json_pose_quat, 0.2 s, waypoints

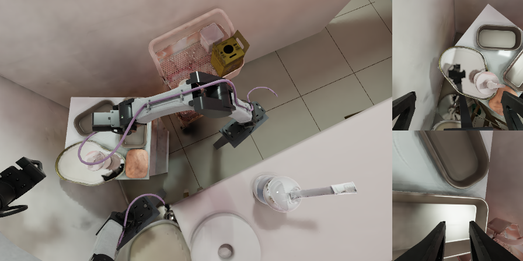R 324 70 209, 51 8 -86, 76 -51 41, 25. L 272 349 422, 45 -3 -89, -3 -100 1, 90. Camera 2 -3 969, 12 -14 -98, -65 -76 3
{"right": {"position": [0.324, 0.070, 0.209], "rotation": [0.098, 0.831, 0.488, 0.249], "gripper": 0.025}, "left": {"position": [0.272, 0.349, 0.422], "rotation": [0.010, 0.973, -0.014, 0.232], "gripper": 0.090}}

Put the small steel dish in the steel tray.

{"right": {"position": [0.338, 0.112, 0.203], "rotation": [0.109, 0.779, 0.563, 0.255], "gripper": 0.024}}
